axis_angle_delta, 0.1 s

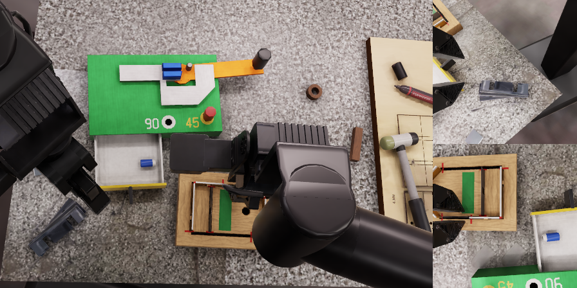R 328 -75 44, -1 0 -100, 96 27 -1, 12. L 232 130 88, -13 -31 -94, 40 85 -34, 33. Camera 142 55 866, 28 -9 -96, 30 -94 18

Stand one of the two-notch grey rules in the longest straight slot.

right position: 0.3 0.1 1.8; rotation: 0.30 -0.92 0.26 0.5; gripper: 1.3
left position: -2.6 1.2 -1.2; rotation: 0.91 -0.36 -0.22 8.5; gripper: 3.4
